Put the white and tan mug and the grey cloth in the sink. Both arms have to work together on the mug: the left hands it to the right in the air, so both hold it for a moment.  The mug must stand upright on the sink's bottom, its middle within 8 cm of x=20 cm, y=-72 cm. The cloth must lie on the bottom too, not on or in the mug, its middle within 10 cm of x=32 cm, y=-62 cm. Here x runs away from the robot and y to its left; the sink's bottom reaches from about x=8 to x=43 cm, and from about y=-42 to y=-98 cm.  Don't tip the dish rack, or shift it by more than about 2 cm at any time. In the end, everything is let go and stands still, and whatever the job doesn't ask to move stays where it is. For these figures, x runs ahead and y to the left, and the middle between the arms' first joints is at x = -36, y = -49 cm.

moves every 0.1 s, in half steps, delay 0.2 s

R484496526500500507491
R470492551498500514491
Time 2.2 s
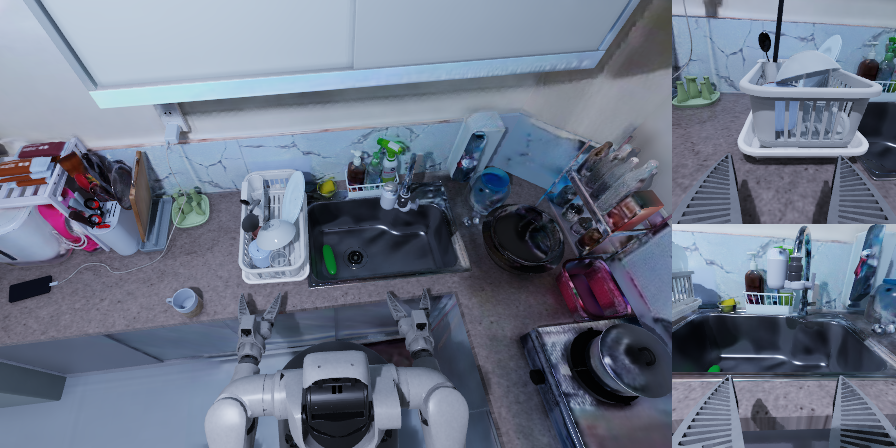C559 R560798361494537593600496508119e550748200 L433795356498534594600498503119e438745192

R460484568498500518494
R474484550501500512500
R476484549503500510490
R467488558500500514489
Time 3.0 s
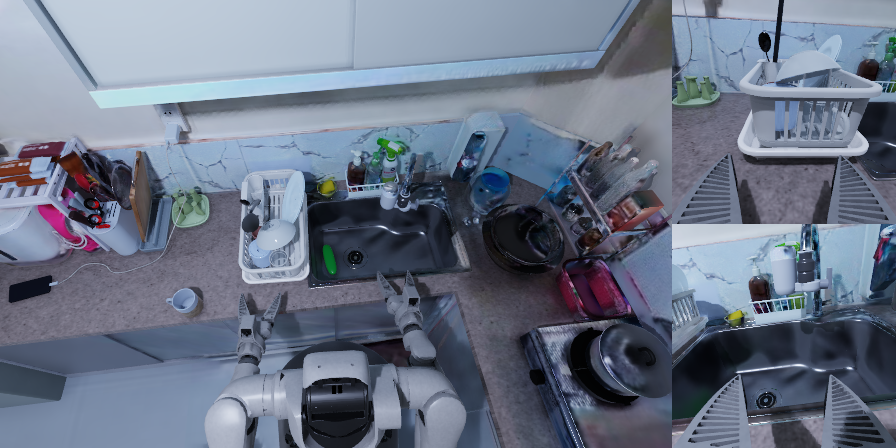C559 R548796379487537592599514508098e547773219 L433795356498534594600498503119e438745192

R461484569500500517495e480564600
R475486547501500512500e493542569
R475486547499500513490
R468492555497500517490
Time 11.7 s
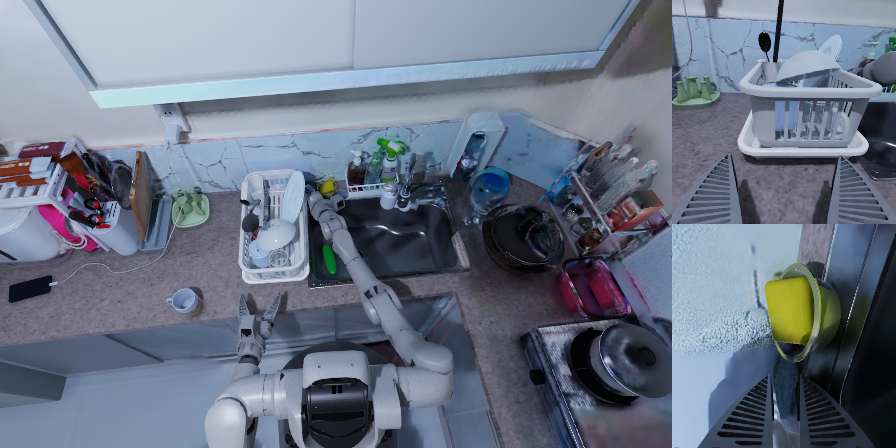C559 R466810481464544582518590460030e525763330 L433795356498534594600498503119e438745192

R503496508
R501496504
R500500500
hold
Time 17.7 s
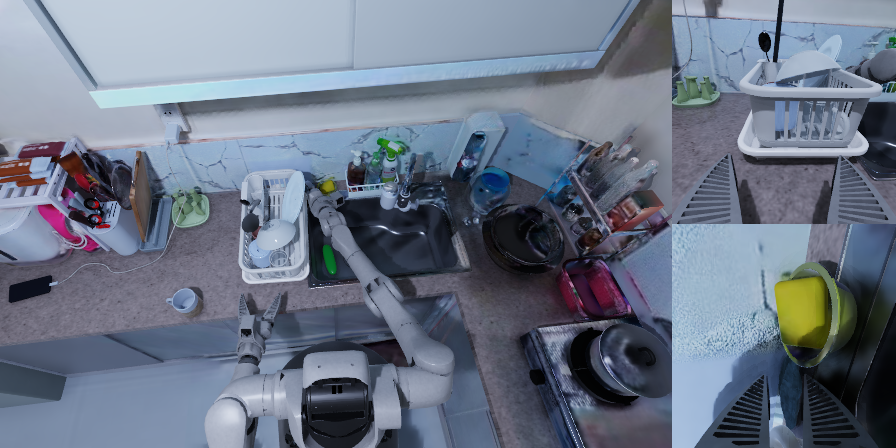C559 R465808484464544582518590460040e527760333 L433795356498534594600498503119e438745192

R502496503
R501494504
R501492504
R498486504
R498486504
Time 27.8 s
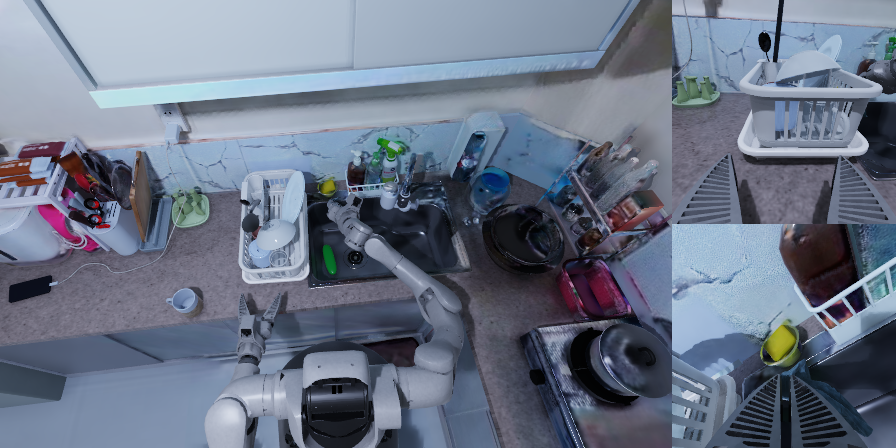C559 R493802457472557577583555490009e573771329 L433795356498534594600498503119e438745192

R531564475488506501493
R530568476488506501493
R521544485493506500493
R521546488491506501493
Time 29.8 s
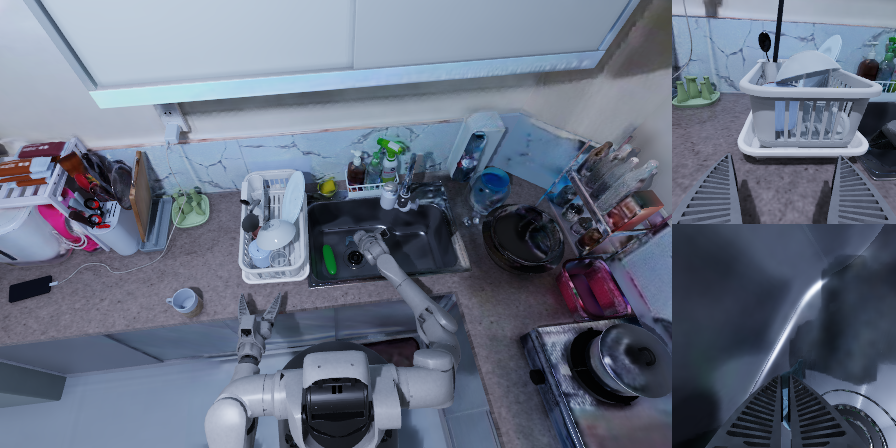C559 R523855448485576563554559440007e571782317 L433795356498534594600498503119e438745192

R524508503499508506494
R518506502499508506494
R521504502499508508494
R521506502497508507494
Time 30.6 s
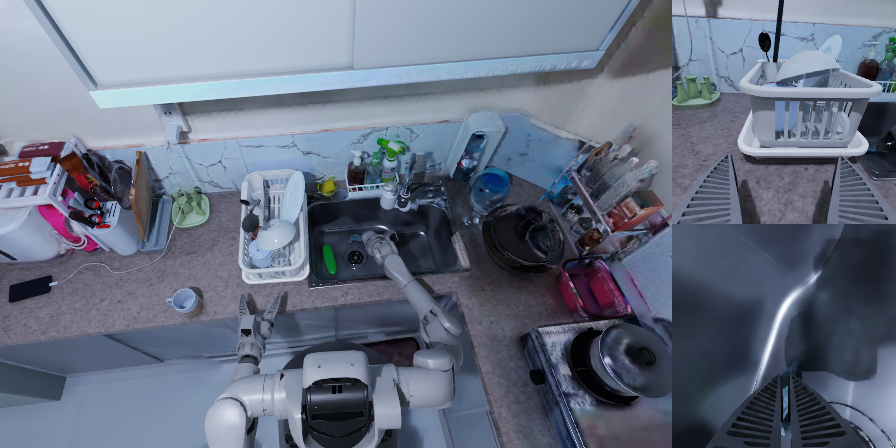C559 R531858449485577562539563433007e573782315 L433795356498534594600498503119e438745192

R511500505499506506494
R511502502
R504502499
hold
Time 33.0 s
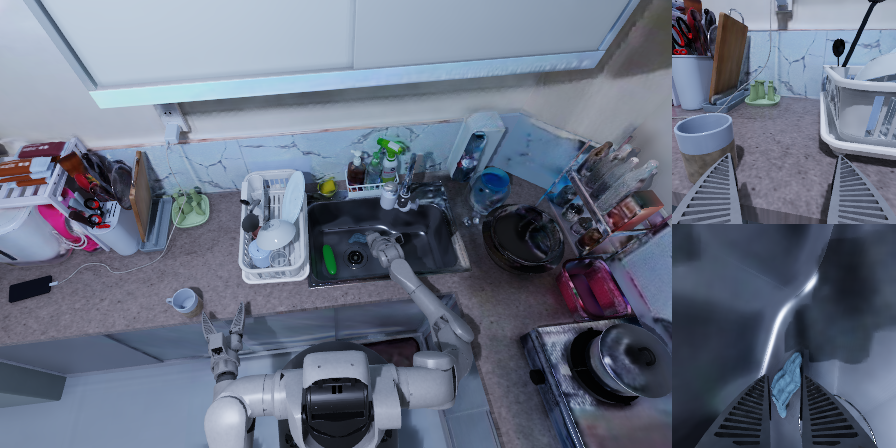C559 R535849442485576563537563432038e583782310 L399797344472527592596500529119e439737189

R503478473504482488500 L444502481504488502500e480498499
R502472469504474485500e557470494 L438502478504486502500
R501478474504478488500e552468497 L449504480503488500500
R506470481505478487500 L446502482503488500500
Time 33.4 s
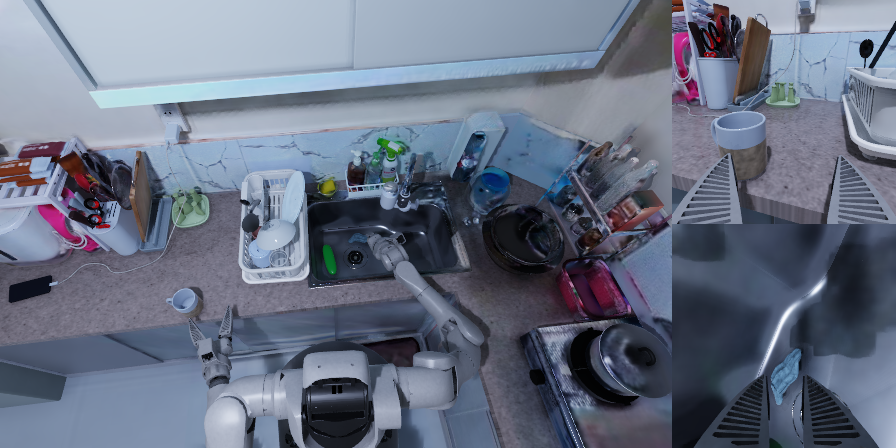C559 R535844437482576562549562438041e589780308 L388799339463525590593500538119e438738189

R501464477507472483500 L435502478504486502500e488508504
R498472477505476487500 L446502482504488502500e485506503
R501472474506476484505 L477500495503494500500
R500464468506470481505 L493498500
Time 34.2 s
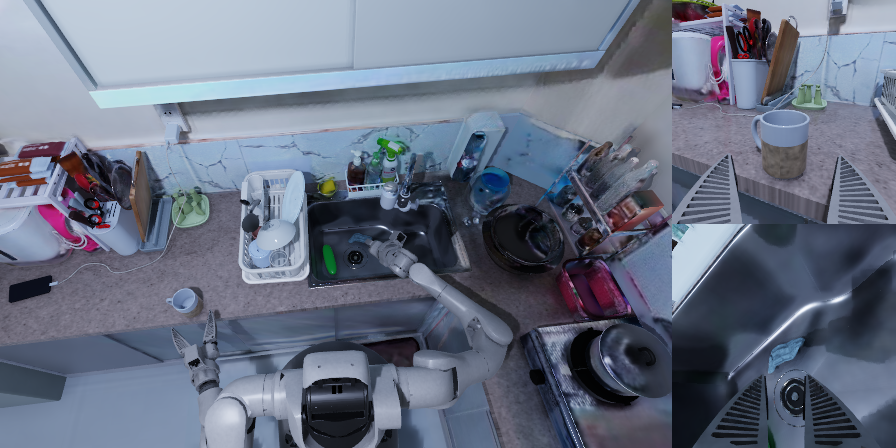C559 R534833425476576560579551466044e607766306 L375800334454523586588500547119e437739189

R511448457511464480500
R516440457512464482500
R516462474508478487500
R519464474506482488500
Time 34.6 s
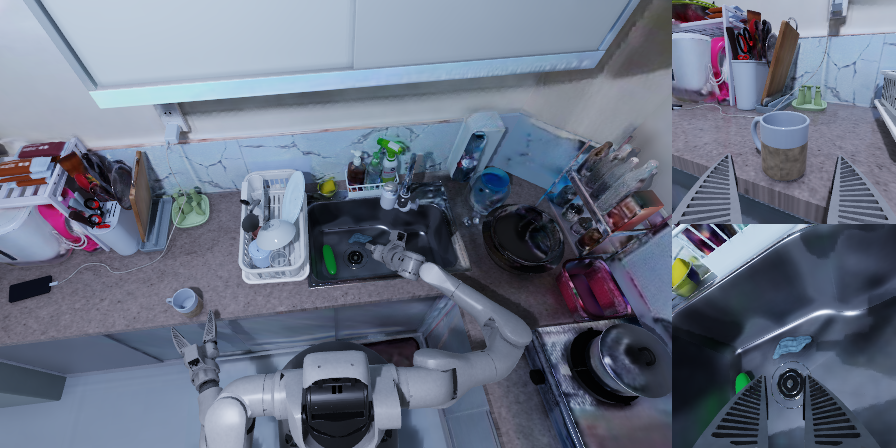C559 R535823417471576558590542491045e615756304 L375799335454522586588500547119e435739190

R519452464508476487500
R520454466509476489500
R522456462509476489500e527444466
R526452457510474486500e519460457
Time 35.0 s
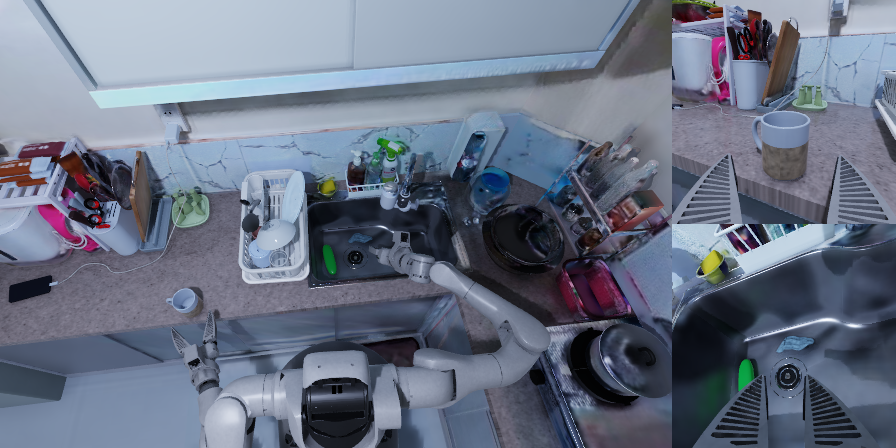C559 R537815410468575557593535507045e621746299 L374799334454522586588500548119e435739190

R522484445502478486500
R521504426497476485500
R525500421498472484500
R523504425498474487500e490560458
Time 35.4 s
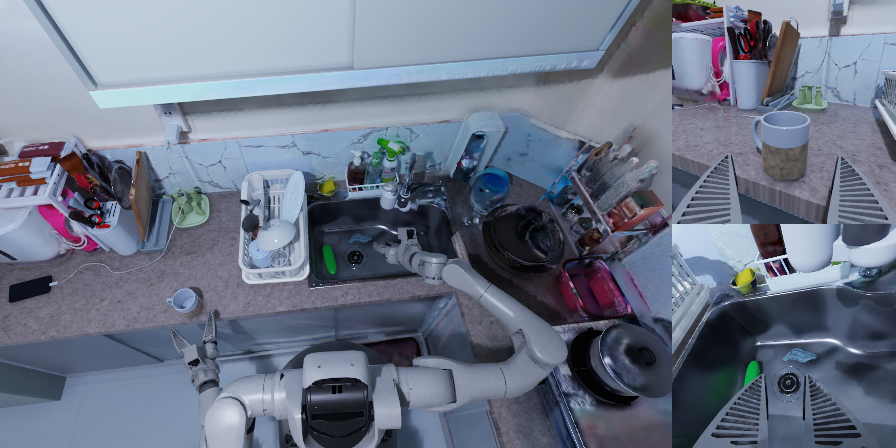C559 R540799407464571560593527525045e625739293 L374800334454522586588500548119e435739190

R528500421498474487500e483576466
R523478432502474489500
R514474451503478490500
R514472454505478489500
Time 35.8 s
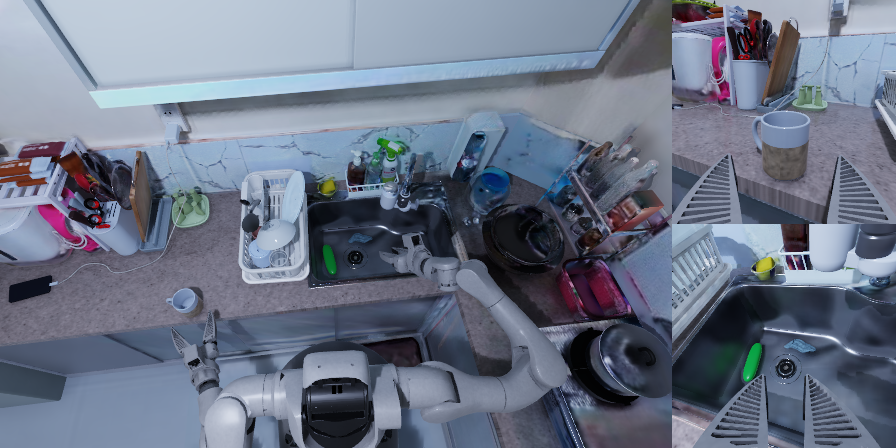C559 R545794396461573556589517541045e623747287 L374800334454522586588500548119e435739190

R518464456506476488500
R516468457506478491500
R510482476504488495500e506488488
R507482483504490495500e511476485
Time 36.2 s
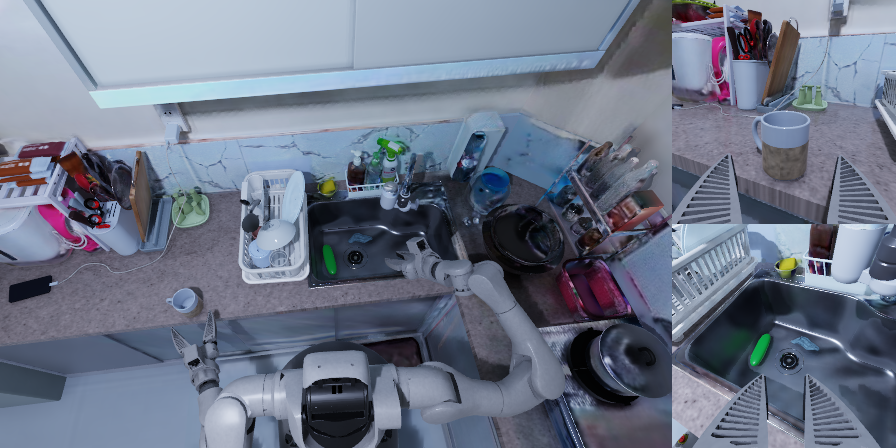C559 R548787387457574552582509556045e622750286 L374800334454522586588500548119e435739190

R508490477503488493500
R508490477501488494500
R507488483501492494500e506482488
R507484490502494496500e511474485
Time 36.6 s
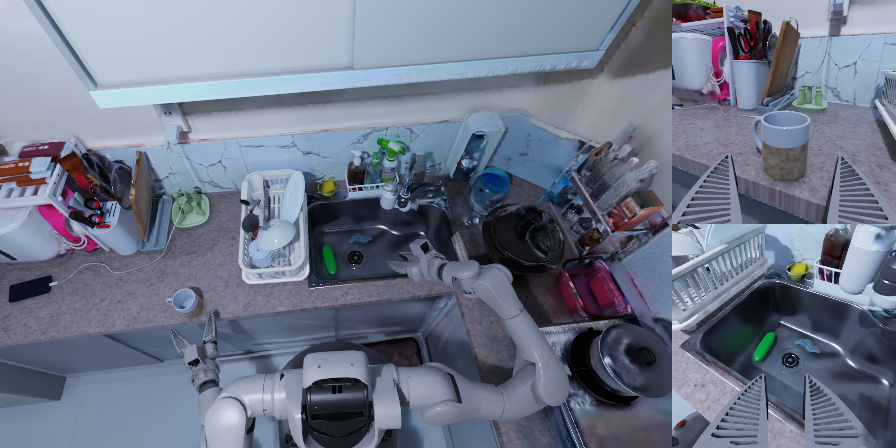C559 R550783383455574550578504563045e623748283 L374800334454522586588500548119e435739190

R505500487500494497500
R504502488500494497500
R503496490e505482487
R506494491500496497500e508476484
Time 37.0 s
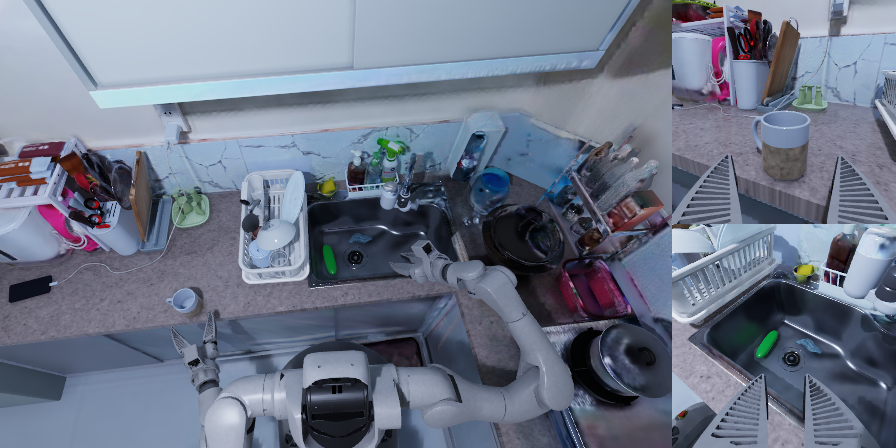C559 R551780381454574550575502567045e624746282 L374800334454522586588500548119e435739190

R502504489
R504502492500498497500
R503498498
Re504490495
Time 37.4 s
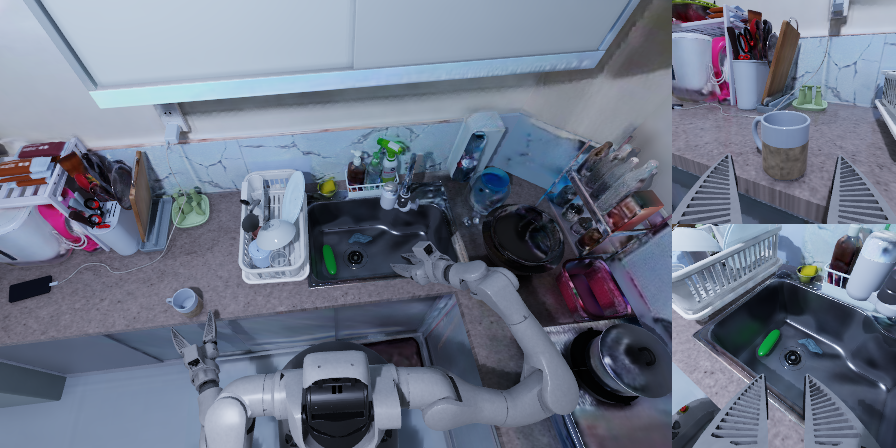C559 R551778379454574549573500568045e625743279 L374800334454522586588500548119e435739190

R503504498e504488495
R500506497
hold
hold
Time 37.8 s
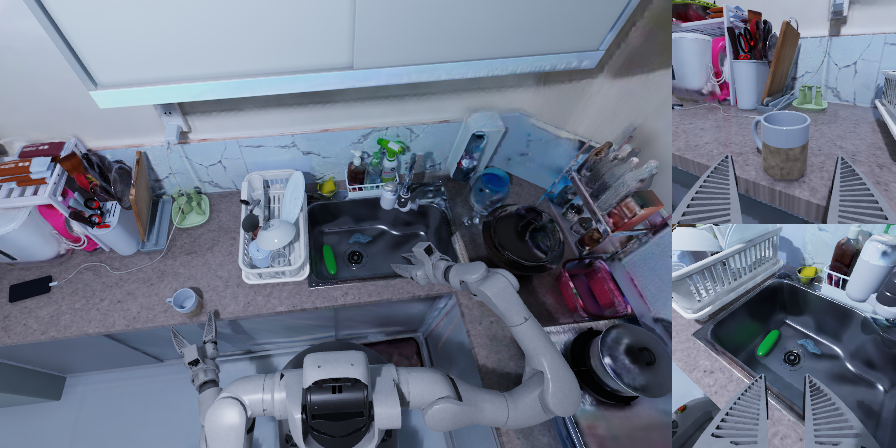C559 R551778379454574549573499569045e626742278 L374800334454522586588500548119e435739190

hold
L491510519
L481520538
L476522549
L478516545
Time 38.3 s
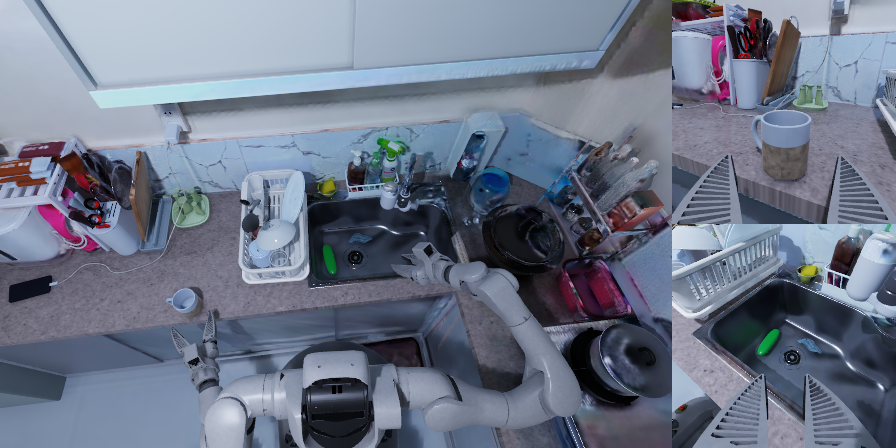C559 R551778379454574549573499569045e626742278 L373801336453522586588500548119e434741190

L485508530
L489506525
L487506524
L489506523
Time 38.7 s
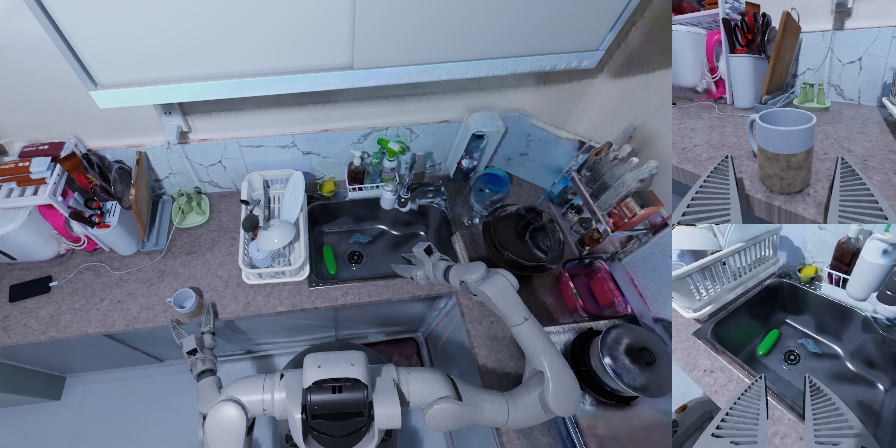C559 R551778379454574549573499568045e626742278 L370804343454522586588500548119e430749194

L493504517
L493502515
L492502513
L494502512
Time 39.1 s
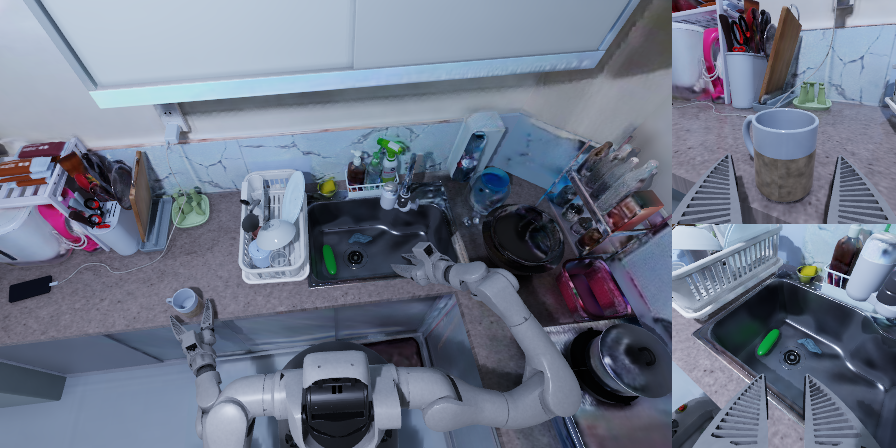C559 R551778379454574549573499568045e626742278 L368805346454522586588500548119e428752196

L493502510
L493502510
L494502512
L494502509
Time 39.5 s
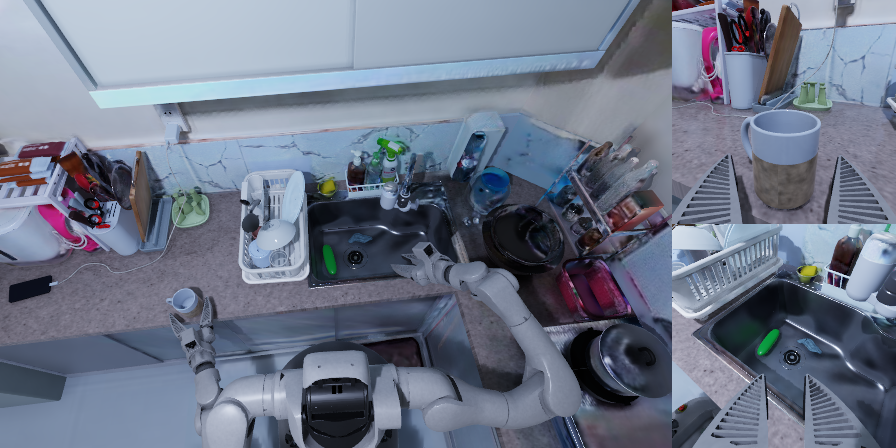C559 R551778379454574549573499568045e626742278 L367805348454522586588500548119e426754198

L496502505500500500468
L497502502500500500468
L500500503500500500486
L500498503500500500505
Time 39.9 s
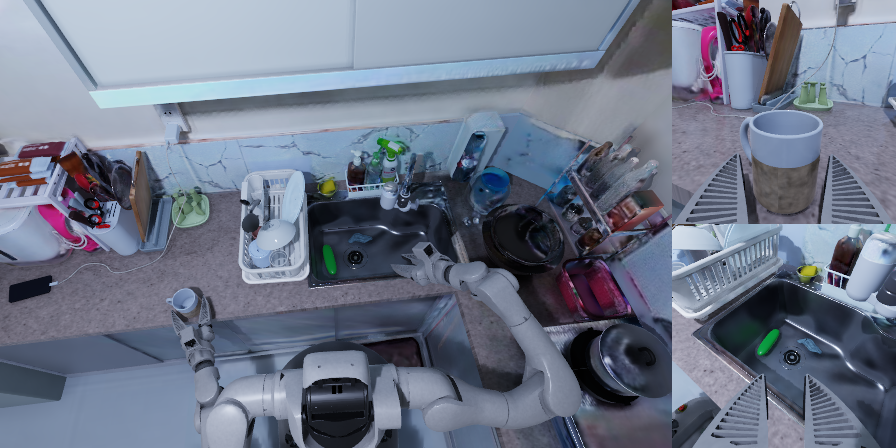C559 R551778379454574549573499568045e626742278 L366805349454522586588500548101e426755198

hold
hold
hold
L500500503500500500484
L500498503500500500484
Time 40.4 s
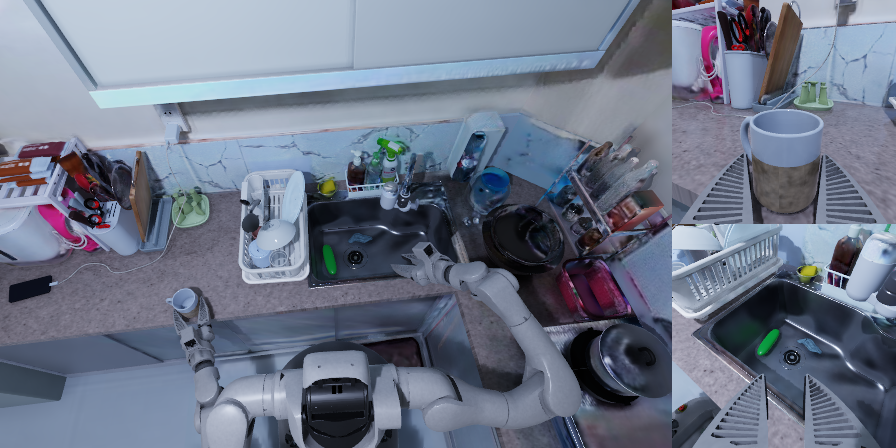C559 R551778379454574549573499568045e626742278 L366805349454522586588500548085e426755198

L500500500500500500492
L500500500500500500492
L500500500500500500492
hold
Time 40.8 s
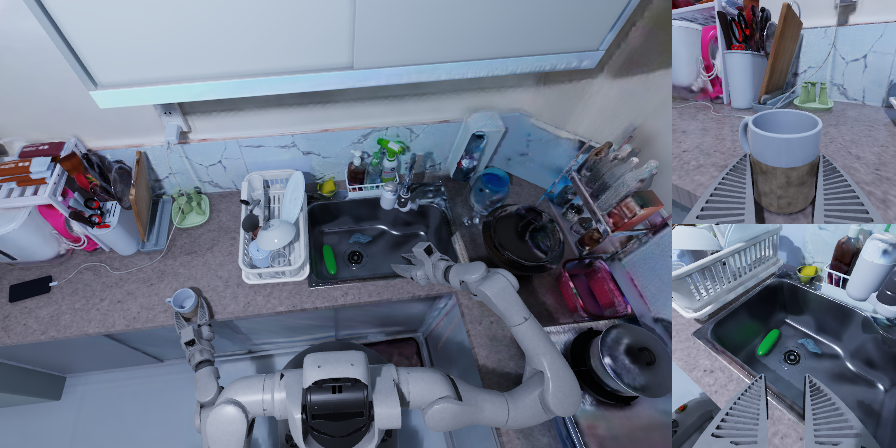C559 R551778379454574549573499568045e626742278 L366805350454522586588500548079e426755199

L500500500500500500488
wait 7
L505484494500504500490
L508470487500508500490
L524466483498516501490
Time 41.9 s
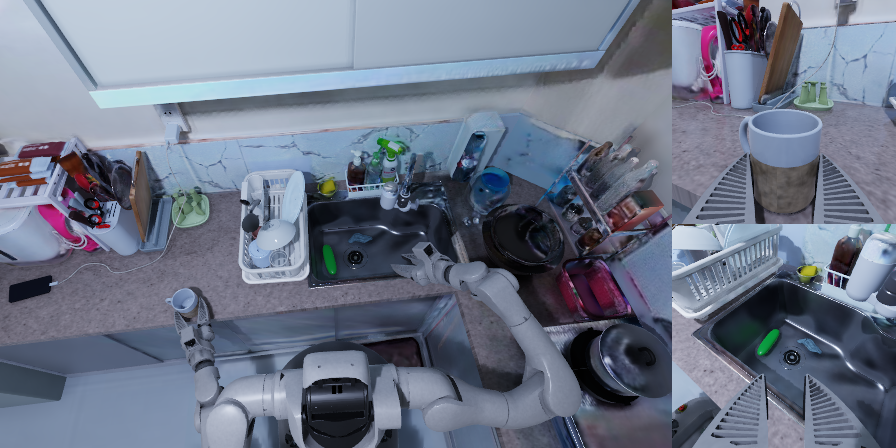C559 R551778379454574549573499568045e626742278 L366805349454522586588499547078e426754198

Re505484494 L538470481498520501490
Re504480492 L557476484501524502490
R498510494 L571482486501526502490
R499508496 L553490492500518500490
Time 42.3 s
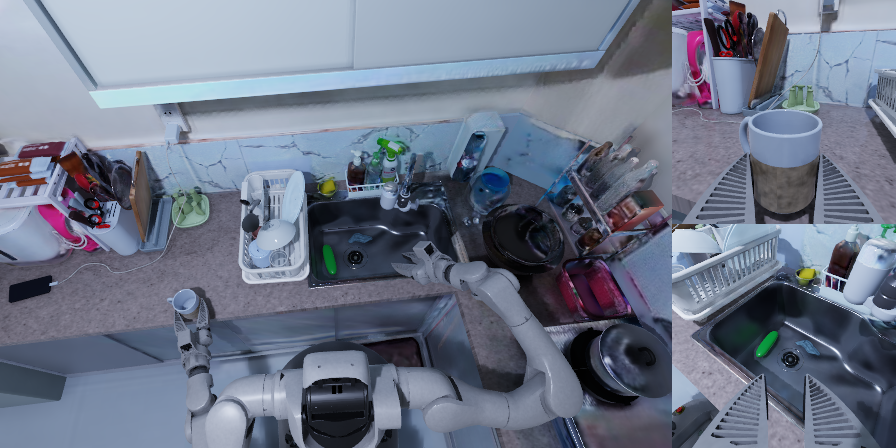C559 R552777380455574550573499568045e626741278 L372799347463523590593500538078e425746194

L554496496500514500490
L569494500501516502490
Re504484495 L579494500501518502490
Re504482495 L576494500500518500490
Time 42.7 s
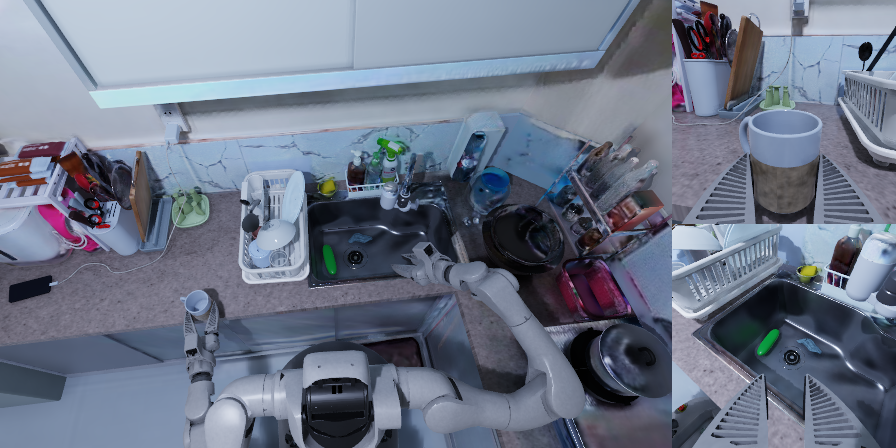C559 R552778379454574549573499569045e626740277 L383798345475523594597500526078e425739192

R498510494 L577494502500518500490
R499506496 L580494502501518502490
L550494501503512500490
L549494500502512499490
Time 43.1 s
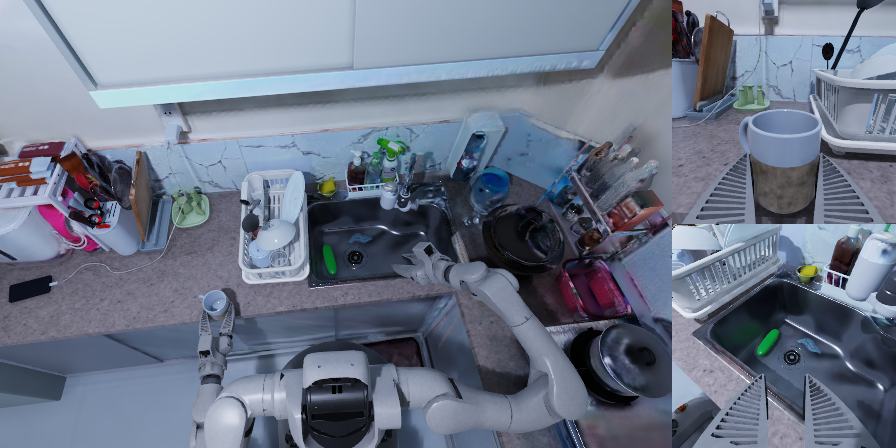C559 R552779379454574549573499568045e627738276 L398798345486523596599500514078e425736191

L564496501500516500490
Re503486498 L580494502500518500490
Re502484496 L550492501503510500490e504498499
R497508495 L550494501503512500490e504500499
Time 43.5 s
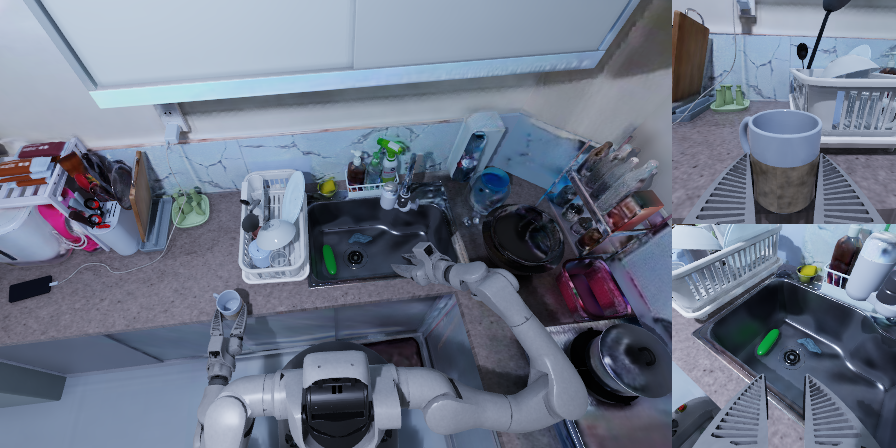C559 R552778379455574550573499568045e627738275 L410798346495523597600500505078e424734190

R498506497 L564494501501514502490
L577494502500518500490
L550492501502512499490
L550496501502512499490
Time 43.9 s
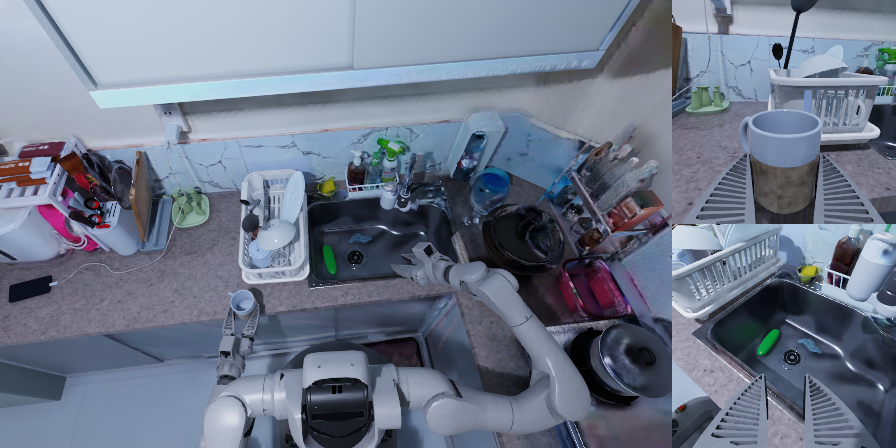C559 R551779379454574549573499569045e627736275 L421798346504523597600500496078e424734190

L567496504501516502490
L580496505501518502490
L551494503502512499490
Re502486496 L550496504502512499490
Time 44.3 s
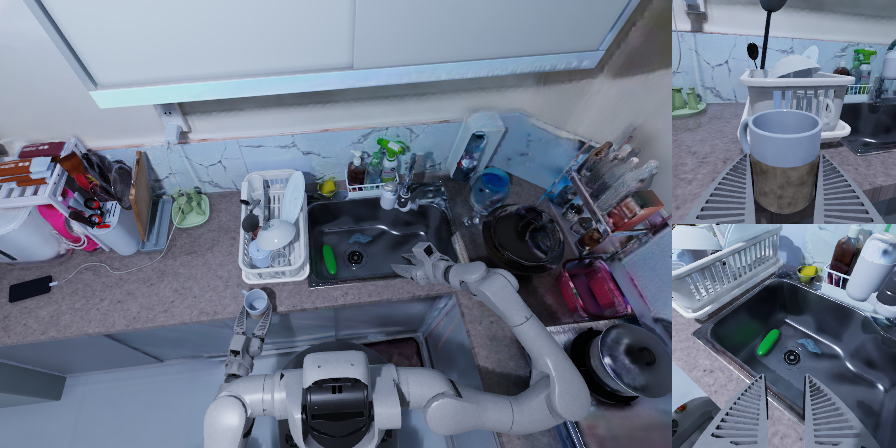C559 R552779379454574549573499569045e627736275 L431798346511523597599500488078e423734191

Re502486496 L566496507500516500490
R499508496 L581496506500520500490
R500504497 L551494506502512499490
L549496507502512499490
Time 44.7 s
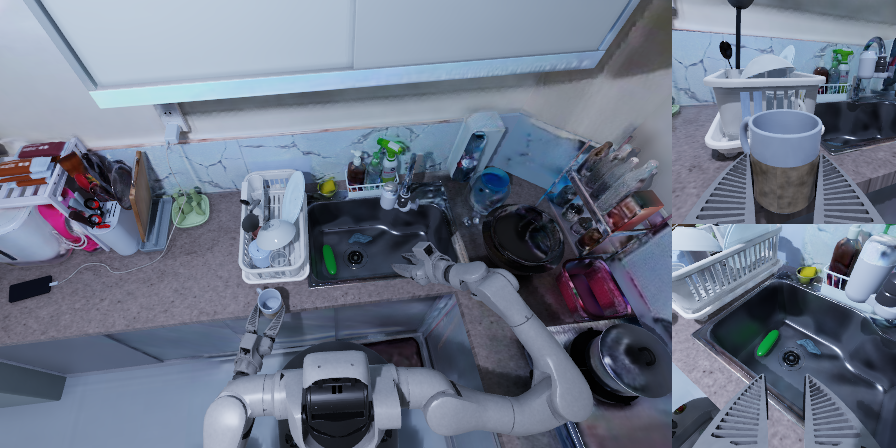C559 R552778379454574549573499568045e627735274 L444798347522523595597500478078e420736192

L566496507501516502490
L580494509501520502490
L552494507502512499490
L550494508502512499490
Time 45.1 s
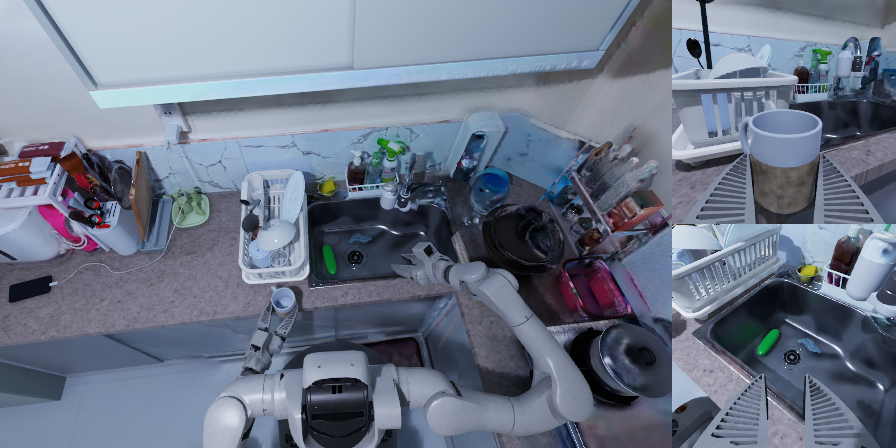C559 R552779379455574549573499568045e627735274 L456798348531523592595500468078e418739194

L566498510500516500490
Re502488499 L578496513503520500490
Re502486499 L576494520503518500490
R499508496 L573494527503516500490
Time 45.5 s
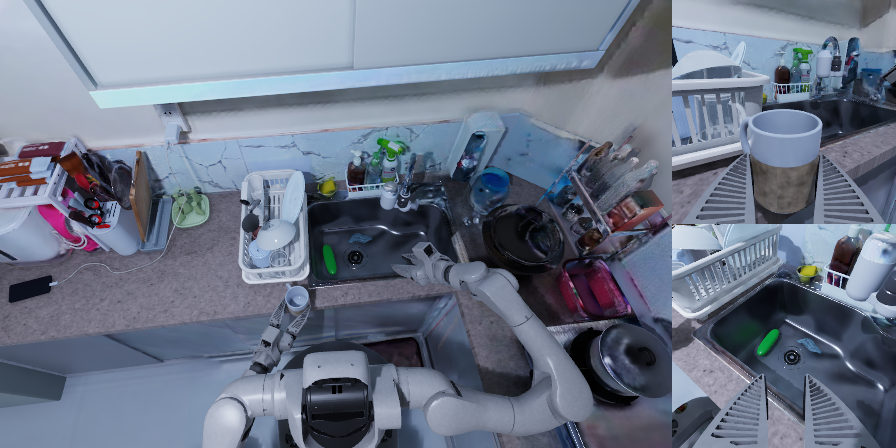C559 R552778379455574550573499568045e627734274 L467798350540523589591500460078e414744198

R499504498 L571494528502516499490
R482500503497498500500 L567494536503514500490
R467500506496496498500 L563494544501512502490
R463502507498494497500 L561492548503512500490
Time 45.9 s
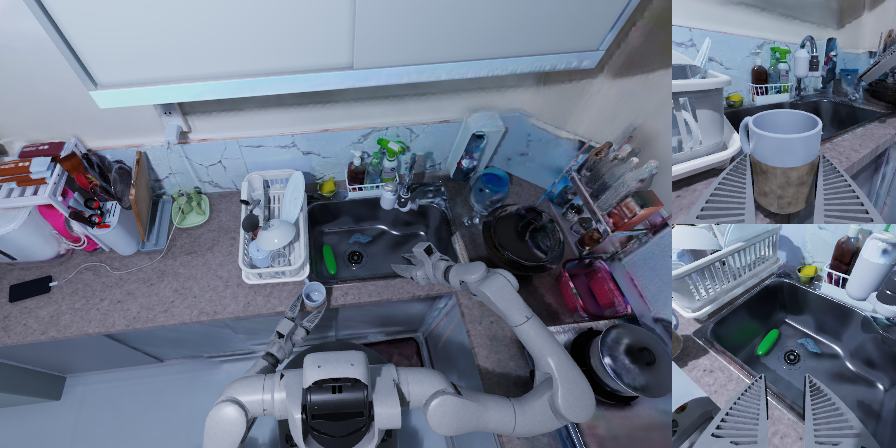C559 R551778379454574549573500569045e628733274 L481799354549523584587499450078e411755205

R463504507498494497500 L557492553503510500490
R460506506 L557496553503510500490
R460506506498496497500 L555494554503510500490
R475506503 L533494536504506502490
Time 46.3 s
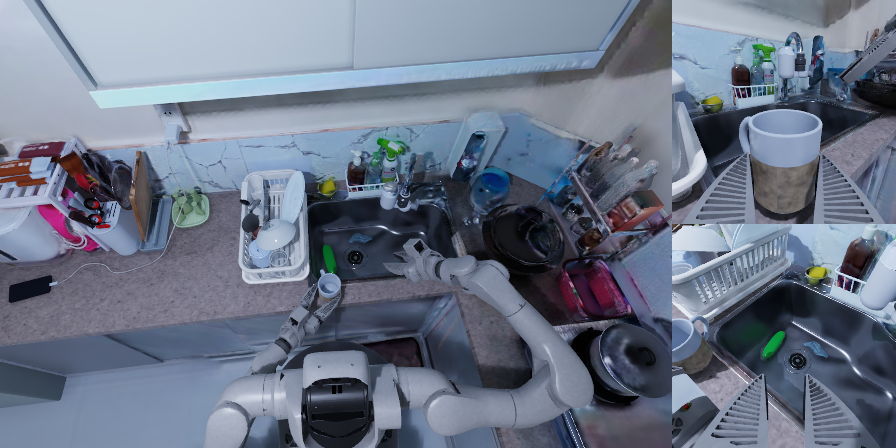C559 R544778381454576547571499571045e627729280 L494799363555523580583499444078e411768216

R475506503498496497500 L534494534504506502490
R469506505 L549500541500508500490
R463482517500496497500 L550498550500508500490
R474466526505496497500e493514573 L534494537
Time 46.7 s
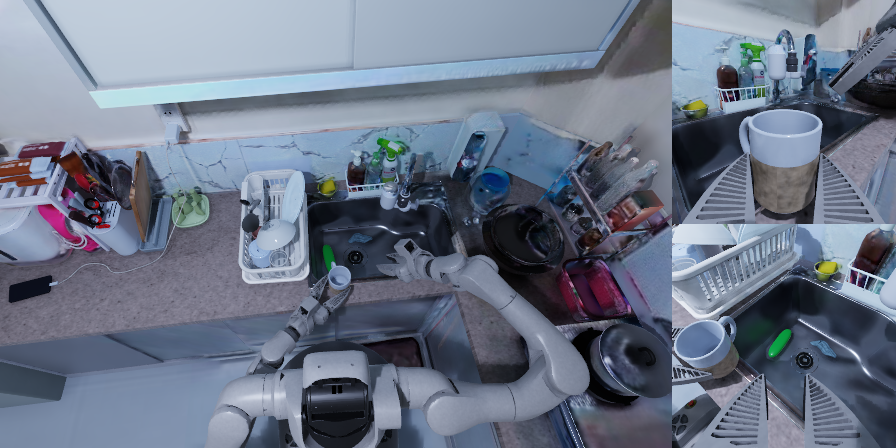C559 R538782380454578543569502572045e626728286 L503799370559523577580499439078e412777228

R474462529507496495500e492506575 L528494529503504500490
R471460528507496495500e492500572 L529498526
R473460527507496495500e492498565 L526496526503504500490
R474460526508496497500e492494555 L521496522
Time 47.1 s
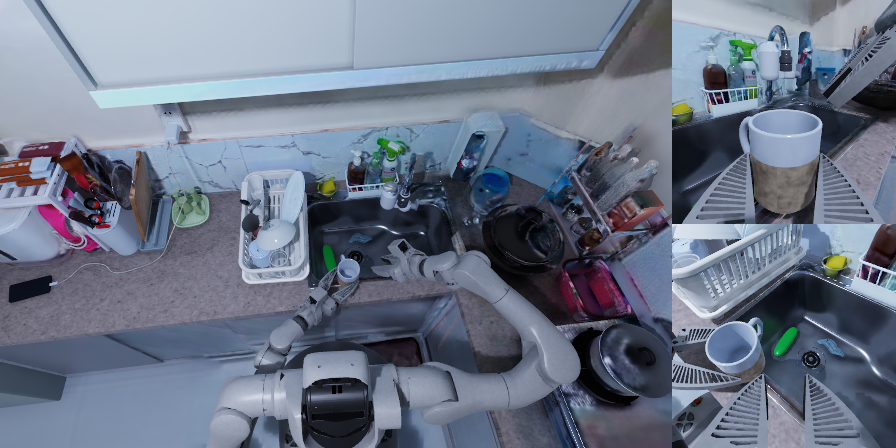C559 R534784380454579540568503573045e625732293 L510799377562523575577499437078e414784239

R479460525508496497500e492496545 L517498517500504500490
R485460523509498499500 L515498511
R491468519509498499500 L514496510
R495490506e491522521 L513498508
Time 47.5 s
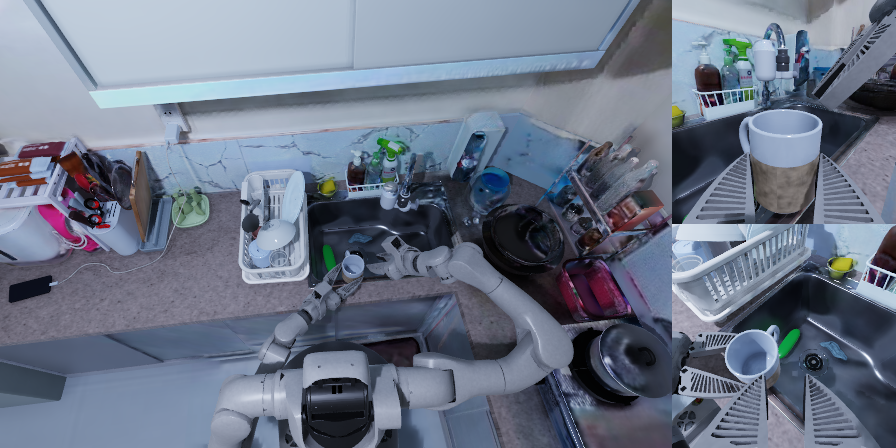C559 R530781382454580540567502574045e624732301 L514799380563523574576500435078e416787244

R495496503e488526521 L509498509503502500490
R493498500 L509498509
R494500499 L510496507
R497500500 L509494506
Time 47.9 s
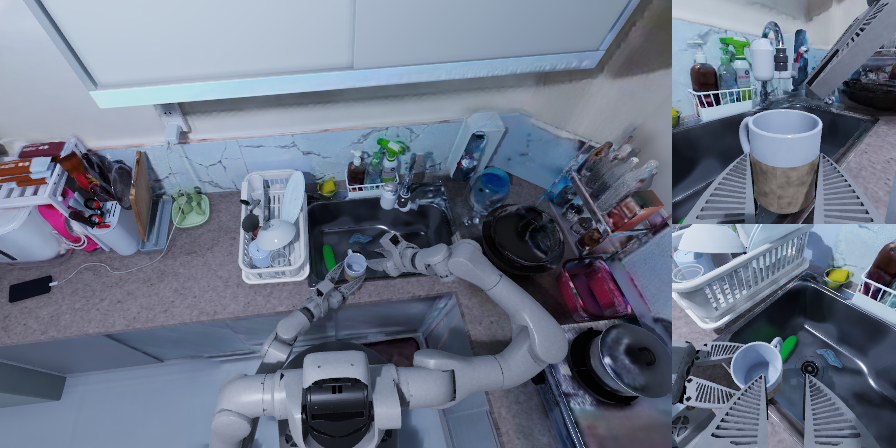C559 R529779383454579541566499575045e623734305 L516800382564523573575500434078e416788247

L505496504
Re496506508 L502498503
Re496508508
L501496502
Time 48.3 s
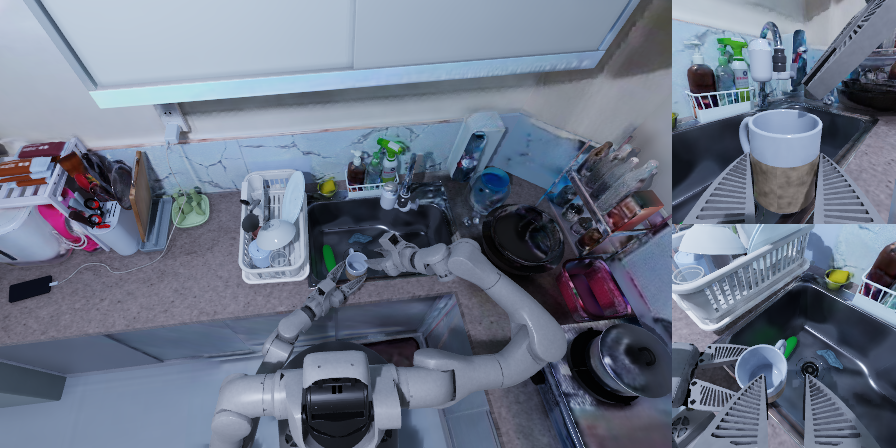C559 R528779384454579542567499575045e622735305 L517800383564523573575500434078e417789248

L501496502
L501496502
L502496499
L502496499
hold
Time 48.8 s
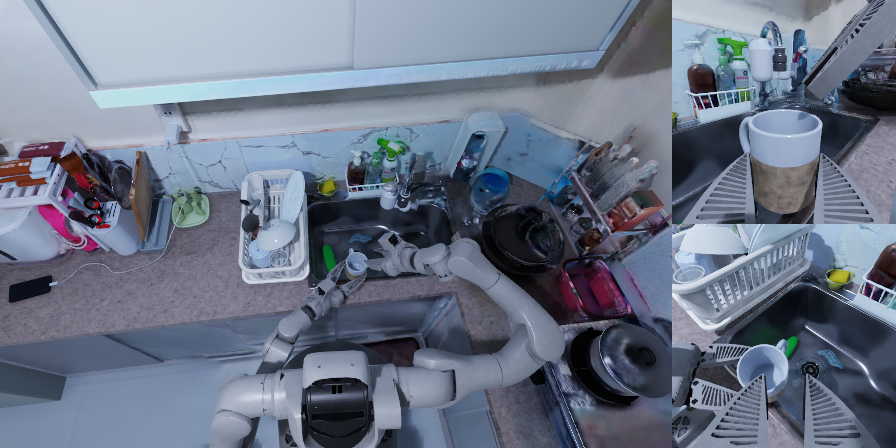C559 R528779383454579541566499575045e622736306 L517800383564522573575500434078e417789249

hold
R493514507
R486526515
R482530520
R481524521
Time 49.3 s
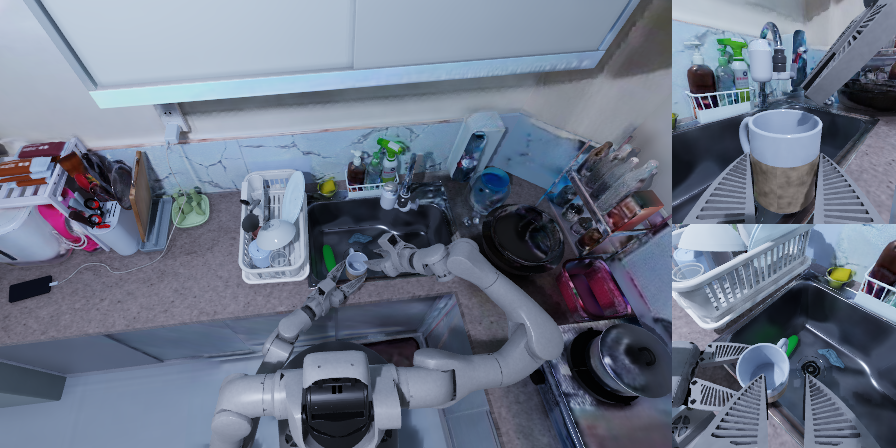C559 R527781384454579541566500575045e621737307 L517799383564522573575500434078e417789249

R483524517
R484522516
R490514510e499496506
R491512509500500500496e502490503
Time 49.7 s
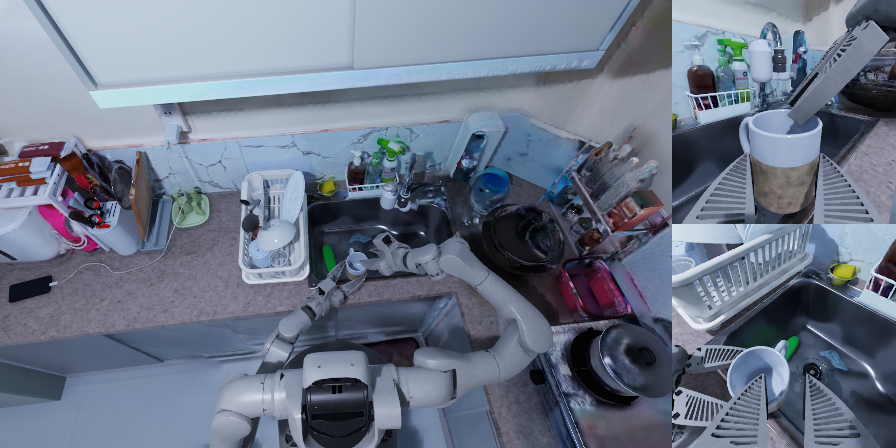C559 R524787387454579541566500575045e619742310 L517799383564522573575500434078e417789249

R492506513
R491508511
R493504507
R495504506
